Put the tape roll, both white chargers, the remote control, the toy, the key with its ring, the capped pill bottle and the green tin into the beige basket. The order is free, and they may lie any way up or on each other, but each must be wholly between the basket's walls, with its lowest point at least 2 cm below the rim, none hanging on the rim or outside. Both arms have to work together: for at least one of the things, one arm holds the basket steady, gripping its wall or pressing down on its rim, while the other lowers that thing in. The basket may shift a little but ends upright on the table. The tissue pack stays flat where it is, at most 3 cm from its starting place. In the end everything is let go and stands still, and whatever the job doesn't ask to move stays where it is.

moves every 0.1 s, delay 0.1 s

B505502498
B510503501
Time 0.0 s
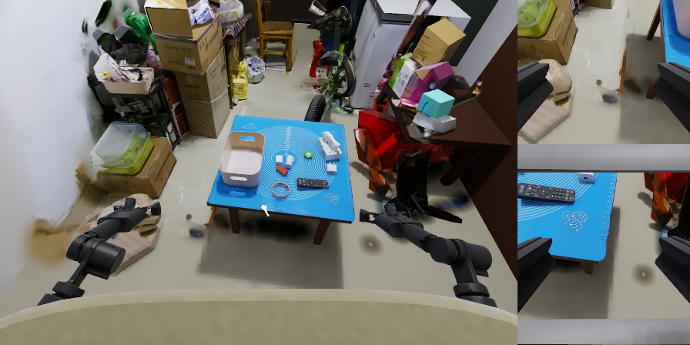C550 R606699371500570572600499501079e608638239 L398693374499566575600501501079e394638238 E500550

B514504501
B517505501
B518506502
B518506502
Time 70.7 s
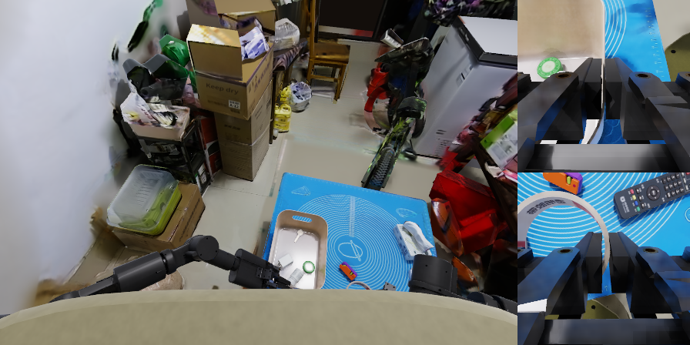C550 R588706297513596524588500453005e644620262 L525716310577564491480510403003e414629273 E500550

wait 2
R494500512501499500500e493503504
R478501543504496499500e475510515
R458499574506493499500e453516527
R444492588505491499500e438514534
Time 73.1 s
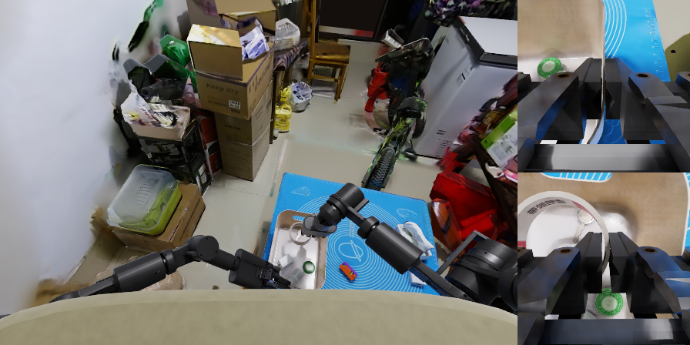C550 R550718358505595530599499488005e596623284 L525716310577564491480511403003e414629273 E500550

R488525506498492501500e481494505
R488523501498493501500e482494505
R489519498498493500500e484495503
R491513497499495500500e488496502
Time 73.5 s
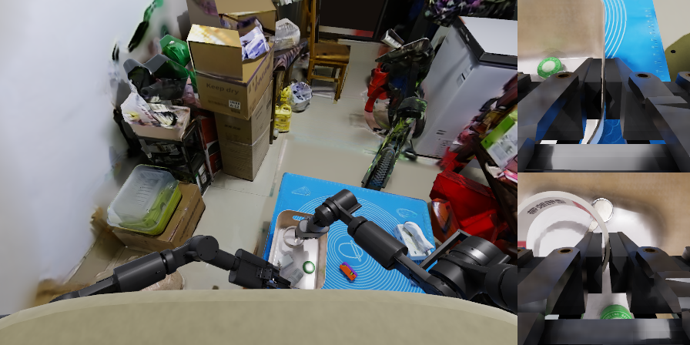C550 R545729360500596528600499501005e588620285 L525716310577564491480511403003e414629273 E500550

R495508498499497501500e495498501
R498503499e498499501
hold
hold
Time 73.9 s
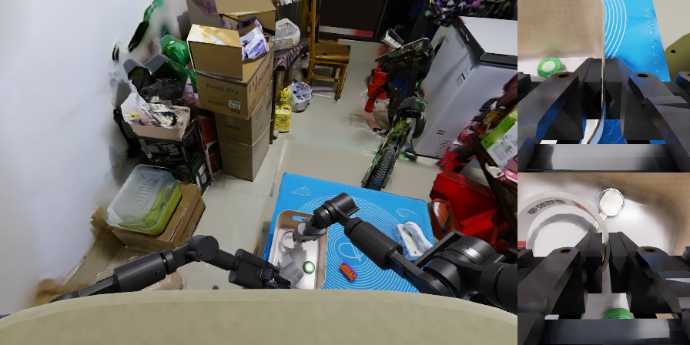C550 R543732359499596526600500505005e585619286 L525716310577564491480511403003e414629273 E500550

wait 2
R500505500
R500511500
R499512500
R499508501
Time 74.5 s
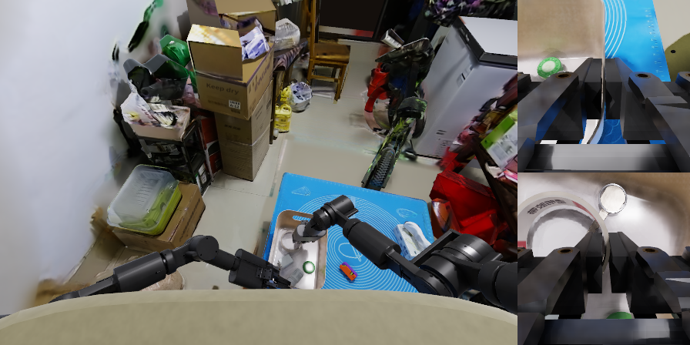C550 R543735359499596526600500505005e583618287 L525716310577564491480511403003e414629273 E500550

R499505501
R500502500500500500514
R500499500500500499513
R500499500500500499511
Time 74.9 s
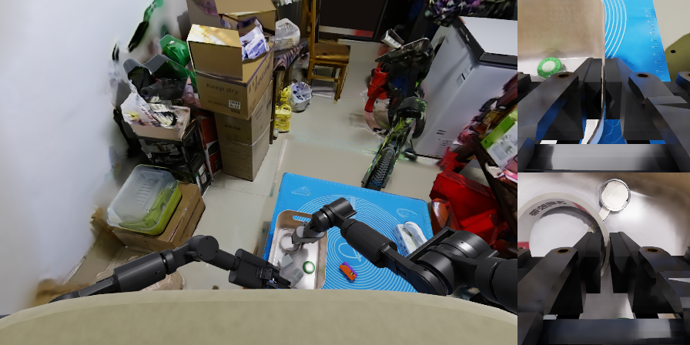C550 R543737359499596526600500505011e581617288 L525716310577564491480511403003e414629273 E500550

hold
R501494500
R501488500
R500488499
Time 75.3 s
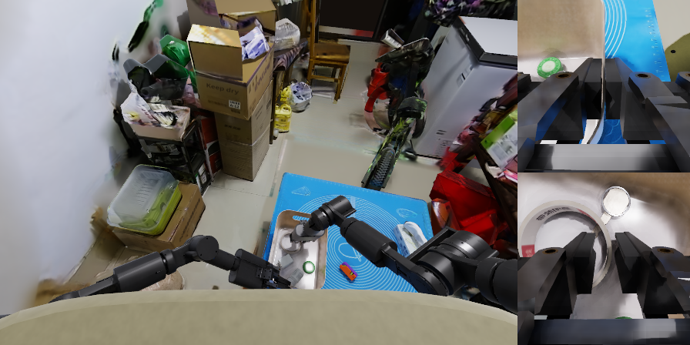C550 R542735360499596527600500505017e582617288 L525716310577564491480511403003e414629273 E500550

R500487500500500500531
R501487500500500500531
R501487499500500500521
R500486500500500500505
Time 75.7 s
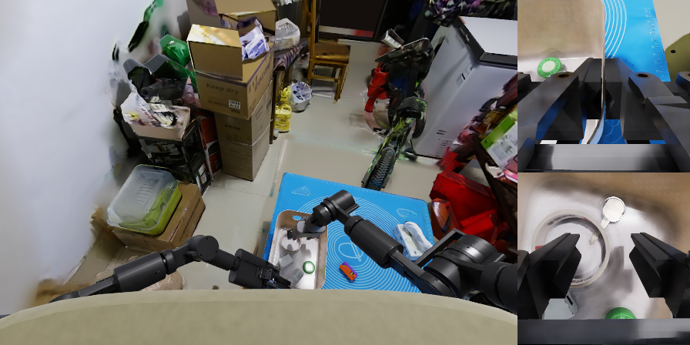C550 R543729360499596527600500505045e586620286 L525716310577564491480511403003e414629273 E500550

R501486500
R500486500
R500487500
R500492500
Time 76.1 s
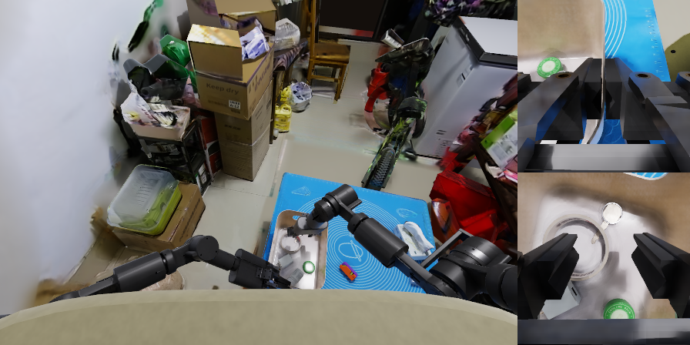C550 R543723360499596527600500505047e589621285 L525716310577564491480511403003e414629273 E500550

R501498500
hold
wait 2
R502497500e503501499
R507492500500499500500e509502499
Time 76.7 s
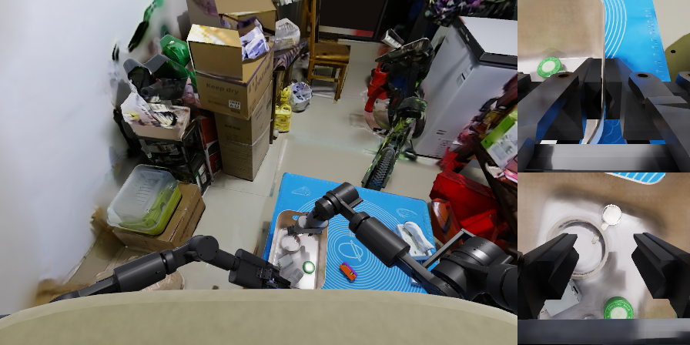C550 R543721360499596527600500505047e590621285 L525716310577564491480511403003e414629273 E500550

R513485499499497500500e517503499
R519479496497495500500e523503498
R523474492497494500500e528503497
R525470488497492500500e532503496
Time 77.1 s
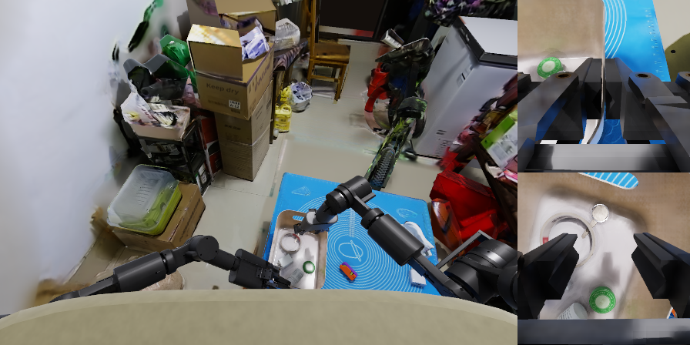C550 R549714359497597524599500511047e598622285 L525716310577564491480511403003e414629273 E500550

R525467484497490500500e533502495
R525467479497489499500e532500495
R523470477497488499500e530499495
R520475477497489499500e525498495
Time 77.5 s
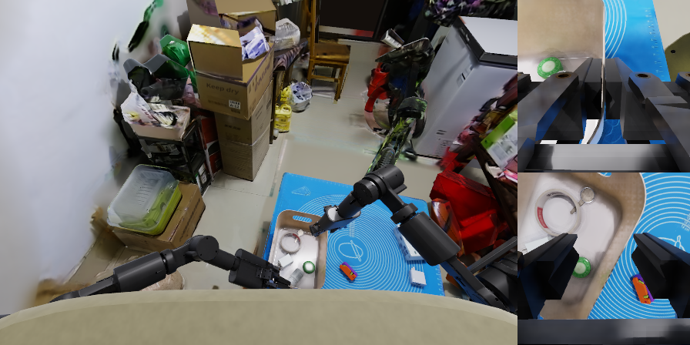C550 R559700351494598519596500527047e611623283 L525716310577564491480511403003e414629273 E500550

R517481481498492498500e519498496
R510489488499495498500e511499498
R504496496e504499499
hold
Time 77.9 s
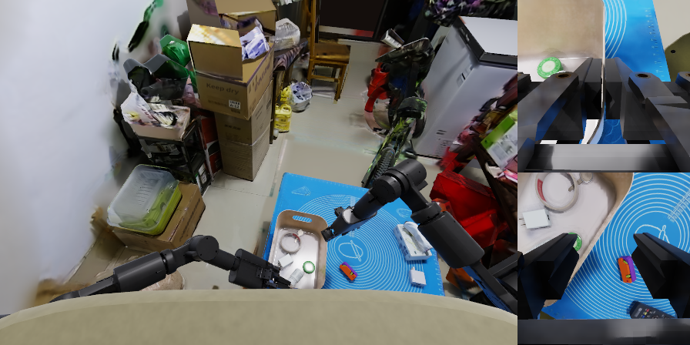C550 R565693345494599516593499537047e618622282 L525716310577564491480511403003e414629273 E500550

hold
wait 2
R503508498500498500500e504502495
R513528491499494501500e512506484
R527550481498490501500e521509473
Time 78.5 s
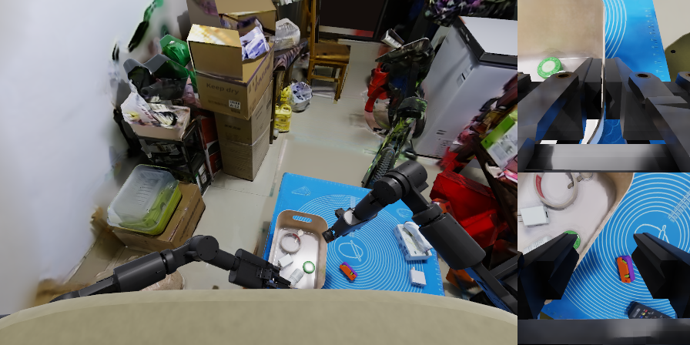C550 R566696344494599516591499541047e620623279 L525716310577564491480511403003e414629273 E500550

R538563473497489500500e527509466
R543563469498489499500e526506465
R541551471499490498500e523504469
R529532478499494498500e515501480
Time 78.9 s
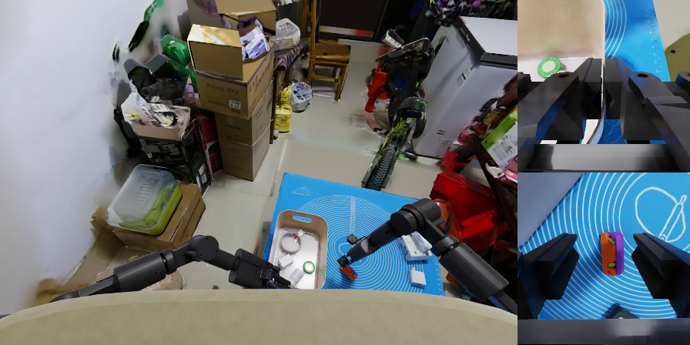C550 R582721333492599511583500556047e630626267 L525716310577564491480511403003e414629273 E500550

R511512491e506500492
R502502498
hold
hold
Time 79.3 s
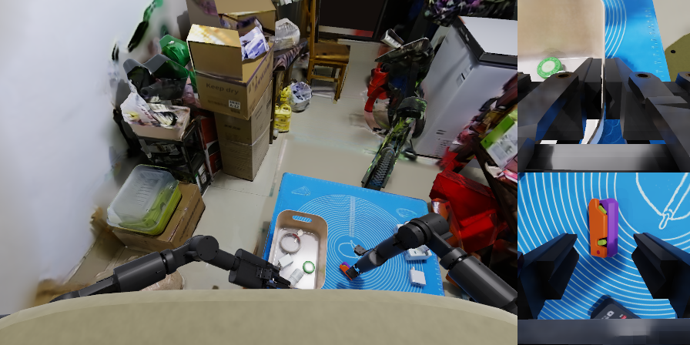C550 R588727329493599510581500559047e633626263 L525716310577564491480510403003e414629273 E500550

hold
R498505502500500500511
R496510505500500500511
R497507503500500500509
R498507502
R499511502
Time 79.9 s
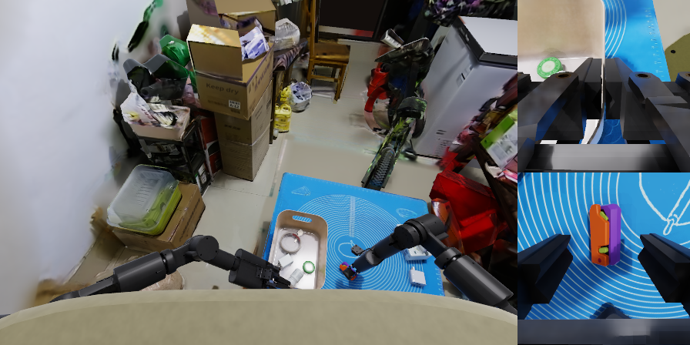C550 R586730330492599510581500559057e630627264 L525716310577564491480510403003e414629273 E500550

R499514501
R498514502
R498513502
R499513502
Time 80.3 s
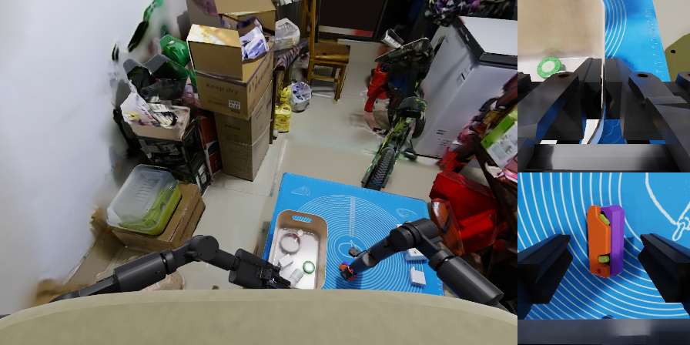C550 R586735331492599510581500559057e628628264 L525716310577564491480510403003e414629273 E500550

R499510501
R499506501500500500494
R499504501500500500494
R500502501500500500489
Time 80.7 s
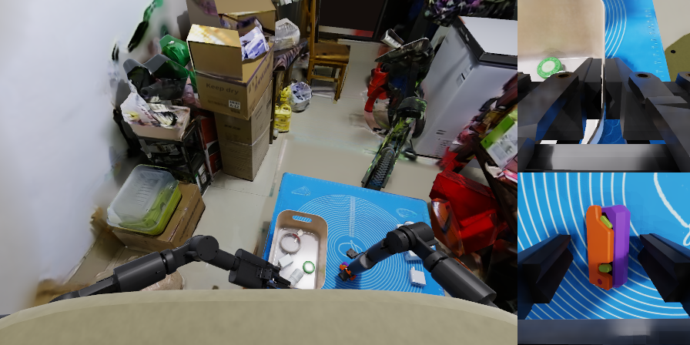C550 R585740331492599510581500559051e625629265 L525716310577564491480510403003e414629273 E500550

R500500500500500500489
R500500500500500500489
R501500500500500500489
R500497500500500500489
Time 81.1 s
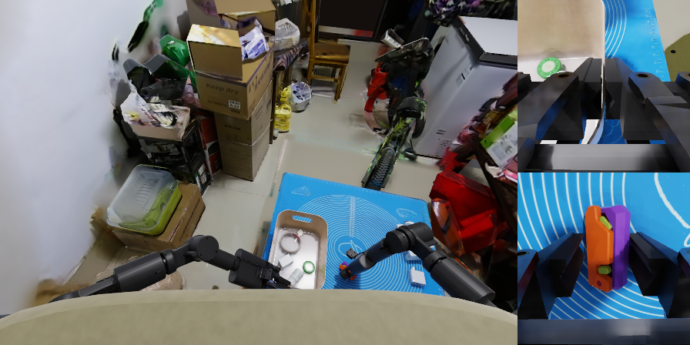C550 R585740331492599510581500559036e625629265 L525716310577564491480510403003e414629273 E500550

R500494500500500500489
R500490500500500500489
R501487500500500500494
R500486500500500500494
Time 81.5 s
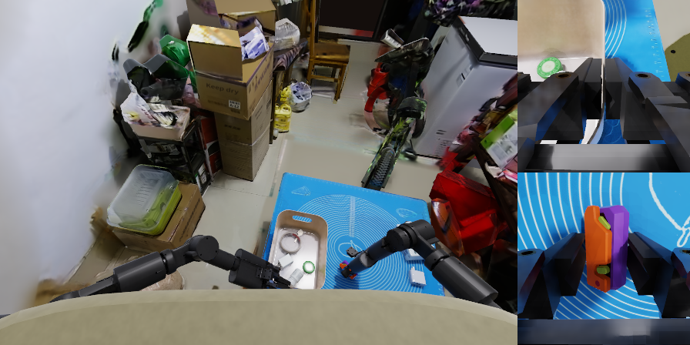C550 R585737331492599511581500559033e626628265 L525716310577564491480510403003e414629273 E500550

R500487500500500500494
R500487500500500500504
R501486500
R501486500
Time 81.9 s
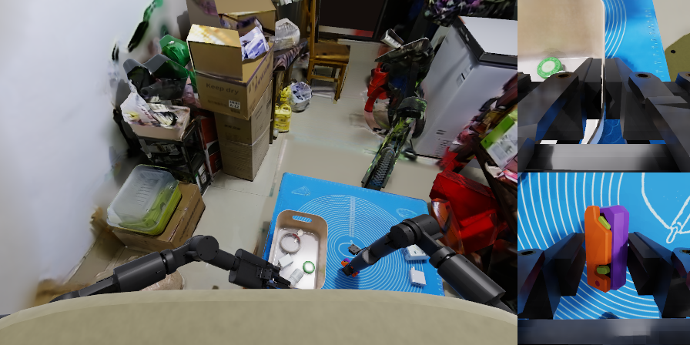C550 R585730331492599511581500559033e629627265 L525716310577564491480510403003e414629273 E500550

R501486500
R501486500
R500492500
hold
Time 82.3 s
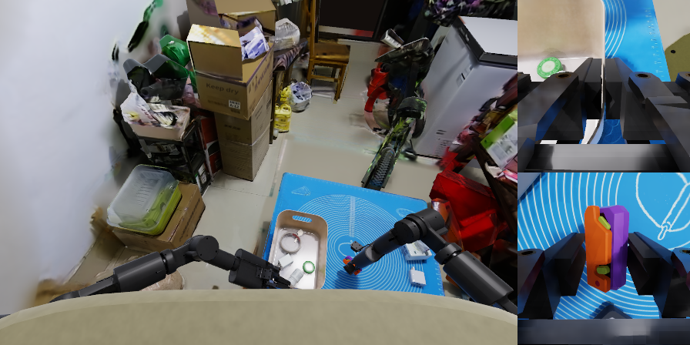C550 R585725331492599511581500559033e631626265 L525716310577564491480510403003e414629273 E500550

hold
hold
R495493501500502501500e500500501
R482473505500507502500e496498508
R470451509499511503500e491497516
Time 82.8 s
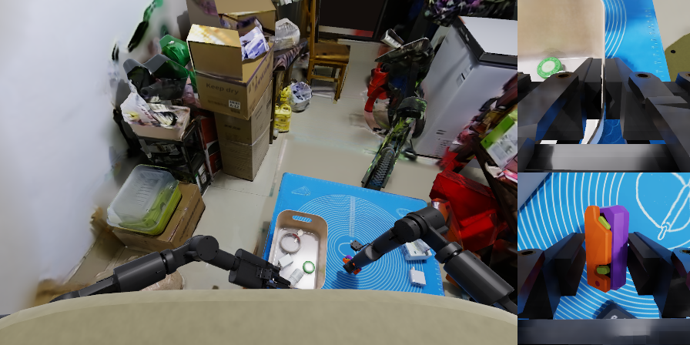C550 R582720332492599511584501554033e630626267 L525716310577564491480510403003e414629273 E500550

R466438508499513503500e488495521
R470436505500514502500e488494521
R480445501501511501500e490495518
R489465500501507500500e494496511
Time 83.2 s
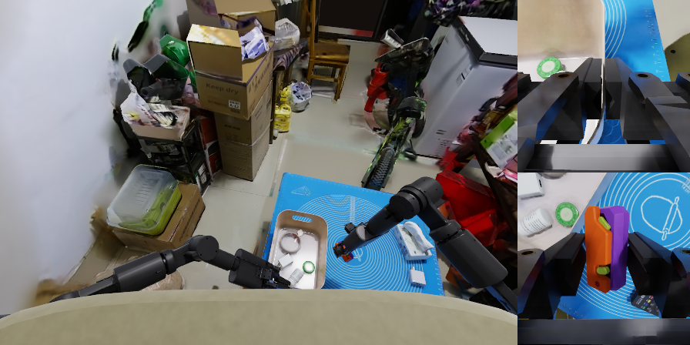C550 R570697334491599511592504538033e626624274 L525716310577564491480510403003e414629273 E500550

R495487501e497498505
R499498501
hold
hold
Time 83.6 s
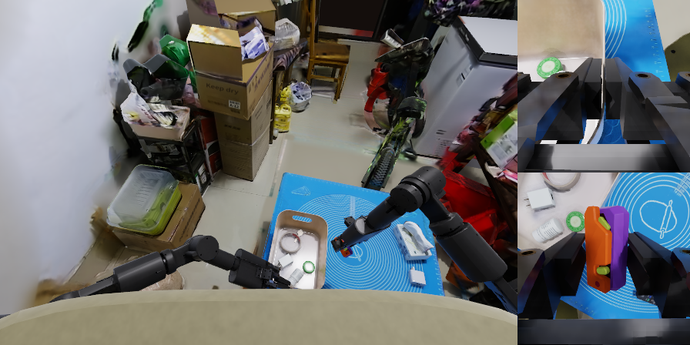C550 R568691334491599513594504534033e624624276 L525716310577564491480510403003e414629273 E500550

hold
R497502502500501501500e498501500
R489510508500506502500e490503501
R478520515500512503500e479505502
R469529519500516504500e469507502
R464536518499518505500e463507501
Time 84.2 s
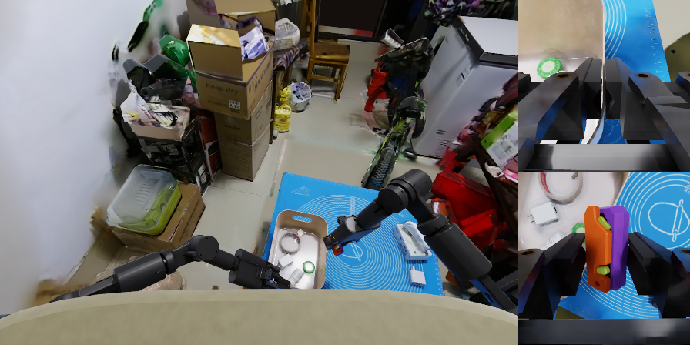C550 R560699340489598514598508517033e616625277 L525716310577564491480510403003e414629273 E500550

R458539514499519505500e458506501
R456541508499518503500e456503500
R454539502499515503500e456501499
R456534497499512502500e460499498
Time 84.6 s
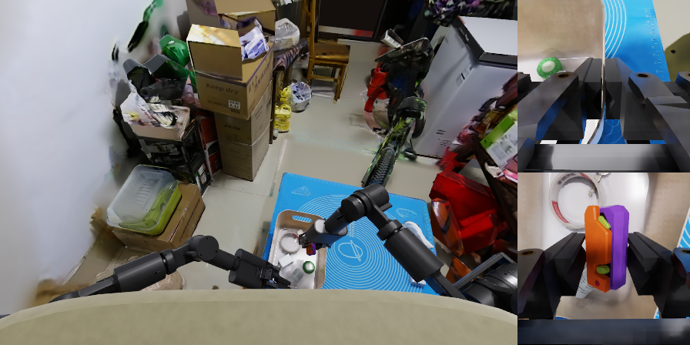C550 R545714344488598515599513492033e601627277 L525716310577564491480510403003e414629273 E500550

R462527493500509502500e466498498
R470519492500506501500e475498497
R481511495500503501500e484498499
R493504497e495499499
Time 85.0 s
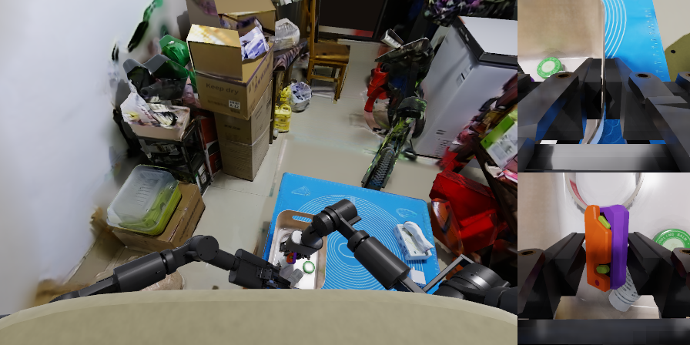C550 R530726340488598516597515480033e588627275 L525716310577564491480510403003e414629273 E500550

hold
hold
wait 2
R500505501
R500511500
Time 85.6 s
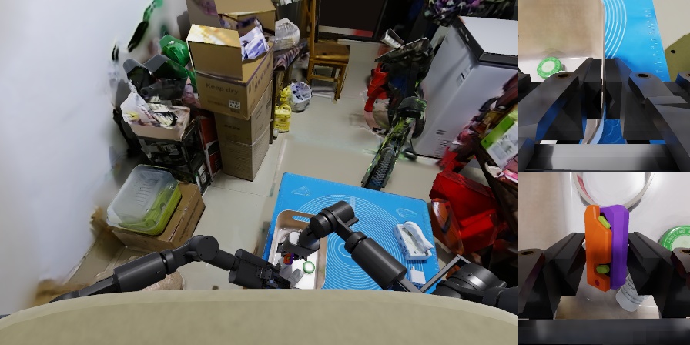C550 R529727340488598516597516479033e587627275 L525716310577564491480510403003e414629273 E500550

R500511500
R500507500
R500504500
R500504500
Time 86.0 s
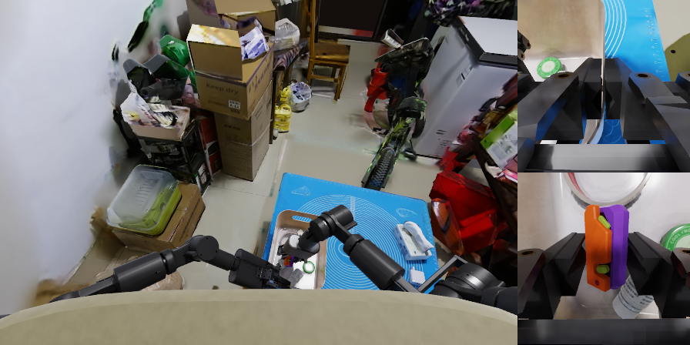C550 R530731340488598516597515479033e586626275 L525716310577564491480510403003e414629273 E500550

R500502500500500500514
R500499501500500500513
R500499501500500500510
hold
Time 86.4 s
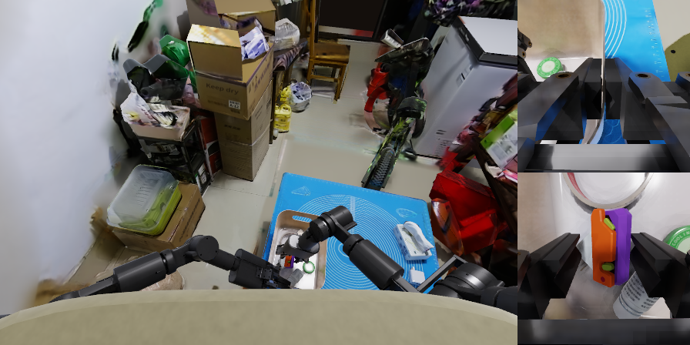C550 R530731340488598516597515479044e586626276 L525716310577564491480510403003e414629273 E500550

R499494500
R499488500
R500487500
R501487500
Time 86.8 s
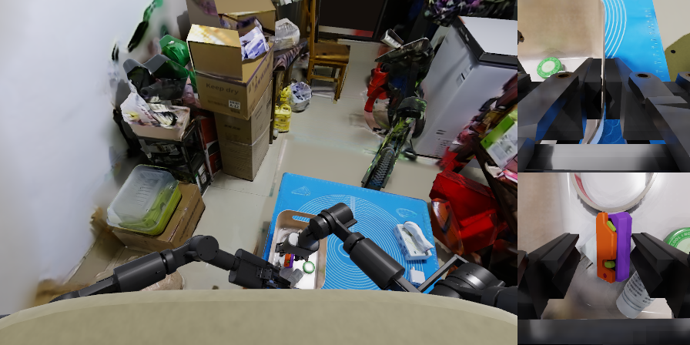C550 R529728341488598516597516479044e586626276 L525716310577564491480510403003e414629273 E500550

R501487500
R501487500
R500492499
hold
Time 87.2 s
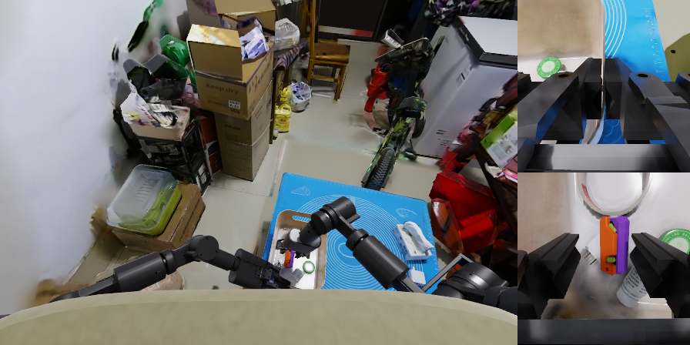C550 R529722341487598517597516479044e588627275 L525716310577564491480510403003e414629273 E500550

hold
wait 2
R505497501499501500500e503500501
R519488503498502499500e513500503
R535475503496503499500e525501505
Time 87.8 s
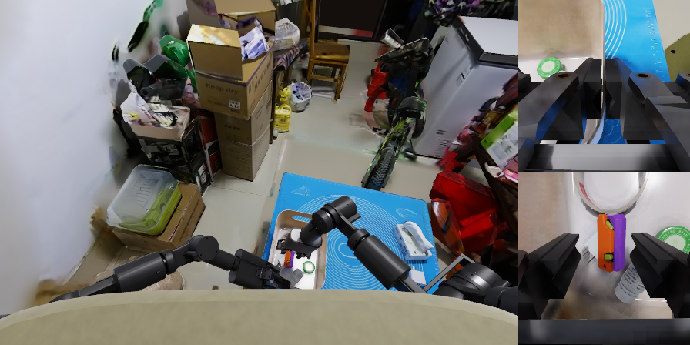C550 R531721340488598515596515478044e590627276 L525716310577564491480510403003e414629273 E500550

R547464501495504499500e535500506
R554458497495503499500e541498506
R553455491495500499500e542496505
R550457487496498498500e538494504
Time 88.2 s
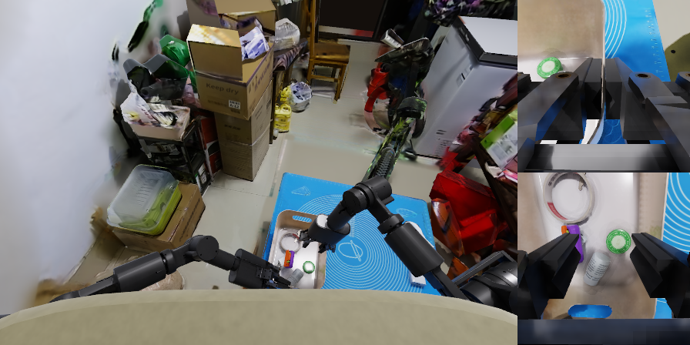C550 R551705340490599508596512473044e603626278 L525716310577564491480510403003e414629273 E500550

R540465487497498497500e530494503
R524479491e518496502
R510493496e507498500
hold
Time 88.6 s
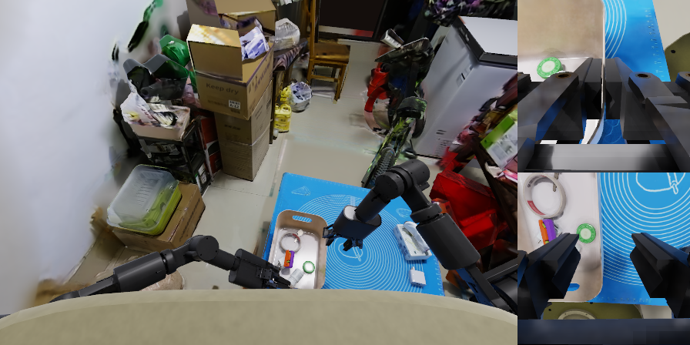C550 R565692336493600505596509475044e614624280 L525716310577564491480510403003e414629273 E500550

hold
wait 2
R507506499499499500500e504500499
R526522498497499500500e515501493
R552540495495499500500e529501485
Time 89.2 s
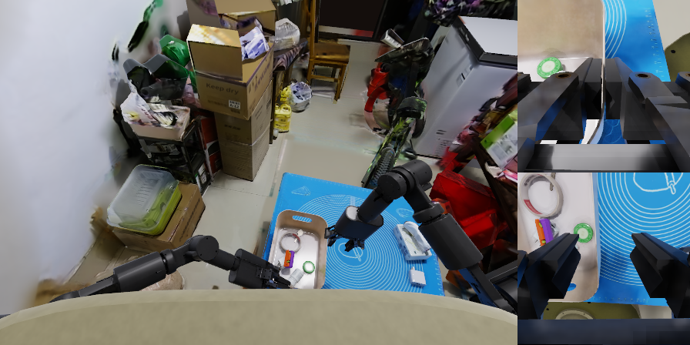C550 R569696336492600503597508476044e619624277 L525716310577564491480510403003e414629273 E500550

R577552490495499500500e540499478
R597555487496501499500e547495474
R613551483497502497500e549491473
R617540482499502496500e545487474
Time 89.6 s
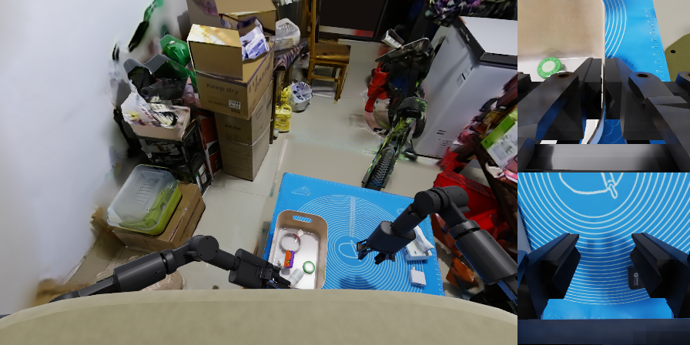C550 R609719332494600497597506477044e636622269 L525716310577564491480511403003e414629273 E500550

R610527484501503495500e539485477
R591516486502503495500e531486482
R557507491502502496500e518490489
R522502497e507496496
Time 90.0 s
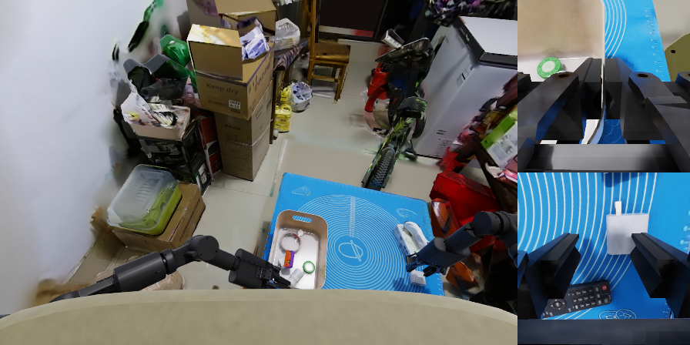C550 R645727327500600499597500474044e649618262 L525716310577564491480510403003e414629273 E500550

R503500500
hold
hold
hold
R501504499500498500530
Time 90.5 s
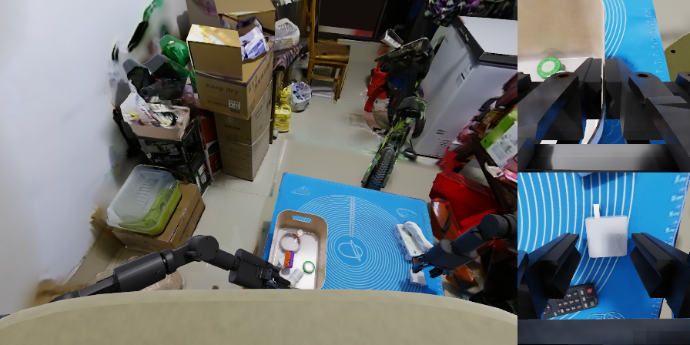C550 R648727327500600500596499473044e650617261 L525716310577564491480510403003e414629273 E500550

R502509498500497500530
R501510498500497500521
R500509498500496500505
R500511499
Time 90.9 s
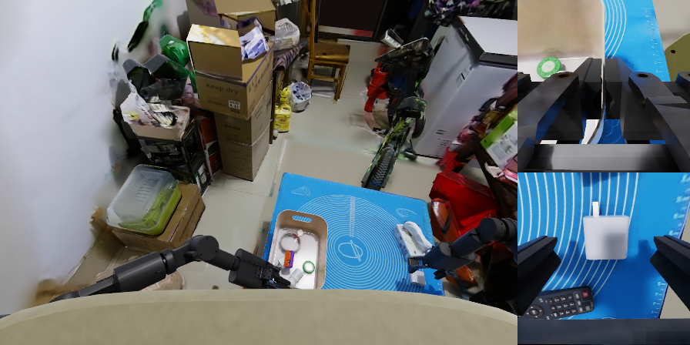C550 R648730326500600500598500478073e649618261 L525716310577564491480510403003e414629273 E500550

R500513500
R500514500
R500513500
R500513500
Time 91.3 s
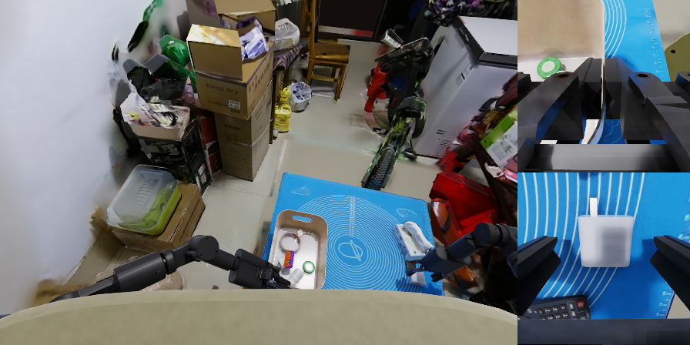C550 R648736326500600500598500479073e647619262 L525716310577564491480510403003e414629273 E500550

R499511500
R499507500500501500494
R500504501500500500494
R500502501500500500489
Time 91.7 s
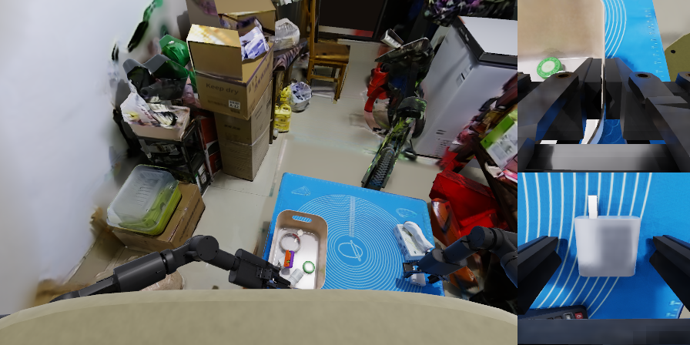C550 R648740325500600500598500479070e644621263 L525716310577564491480510403003e414629273 E500550

R500500500500500500489
R500500500500500500489
R500500500500500500489
R500497500500500500489
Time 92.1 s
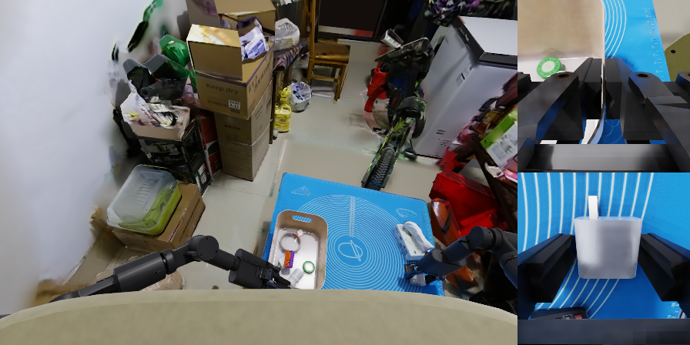C550 R648741326500600500598500479051e644621264 L525716310577564491480510403003e414629273 E500550

R500494500500500500489
R501490500500500500489
R501487499500500500494
R500486499500500500494
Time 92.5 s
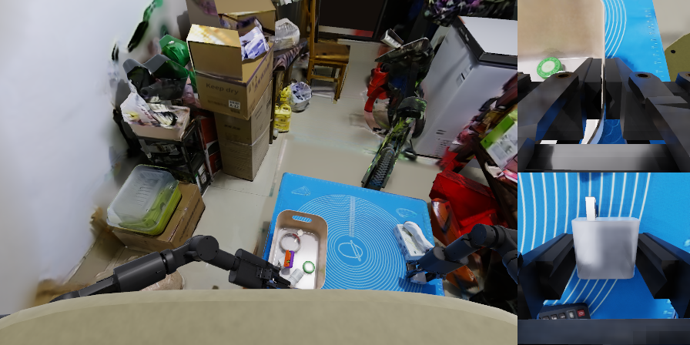C550 R648737326500600500598500479047e645620263 L525716310577564491480510403003e414629273 E500550

R500486500500500500494
R500486500500500500504
R501486499
R501489500
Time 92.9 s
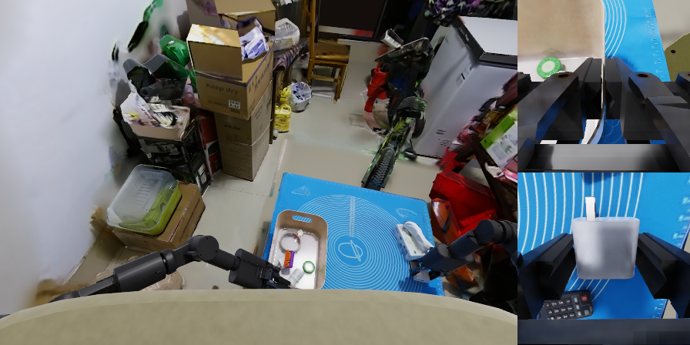C550 R648731326500600500598500479047e649618261 L525716310577564491480510403003e414629273 E500550

R500490500
R500488500
R501486500
R501486500
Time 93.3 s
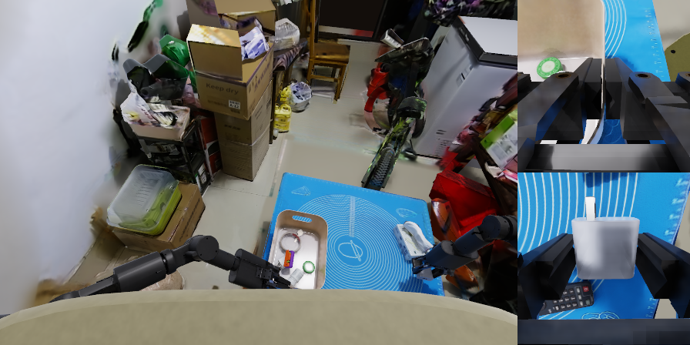C550 R648726326500600500598500479047e652616260 L525716310577564491480510403003e414629273 E500550

R500486499
R500486500
R501489500
R501495500
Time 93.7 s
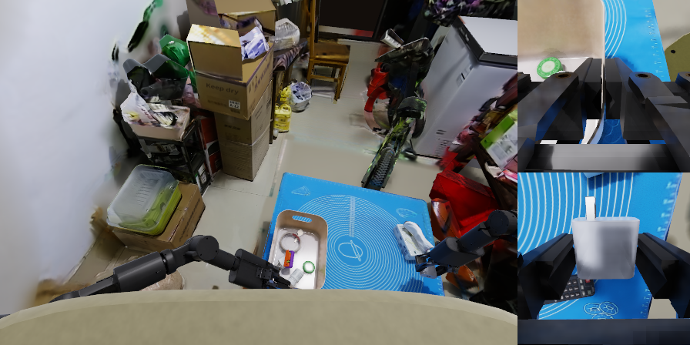C550 R648720326500600500598500479047e654614259 L525716310577564491480510403003e414629273 E500550

hold
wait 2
R497500500e499501501
R490501501499503501500e495503503
R480503502498506502500e490506507
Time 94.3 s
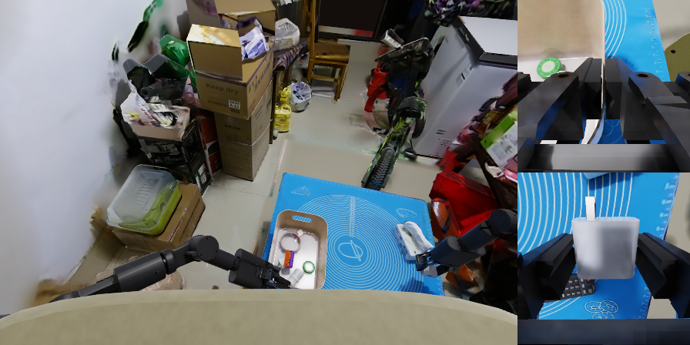C550 R646720326500600499597500477047e653615260 L525716310577564491480510403003e414629273 E500550

R470504504498507502500e485509509
R461503505498509502500e481511511
R454502506497511502500e477512513
R447500508497512502500e473512517
